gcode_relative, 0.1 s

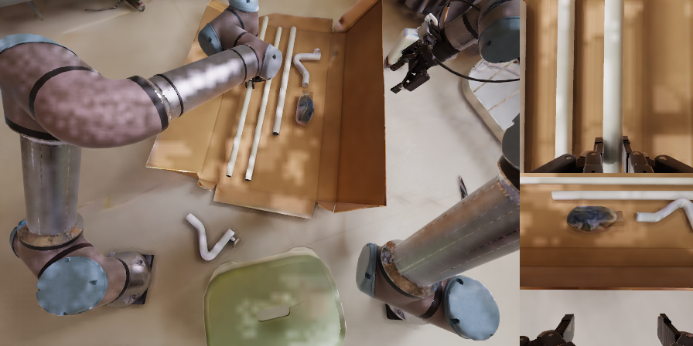R 637 -394 161, 5 42 -91, 99 -13 -1, 86. L 702 82 59, 0 0 -100, 13 99 0, 21. Camera 76 1 756, 35 4 -94, 5 -100 -2

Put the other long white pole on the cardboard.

T1 G91 G1 X0.0 Y0.0 Z0.0 A0.0 B0.0 C0.0 S86.7
T2 G91 G1 X0.1 Y0.1 Z1.0 A0.0 B0.0 C0.0 S0.0
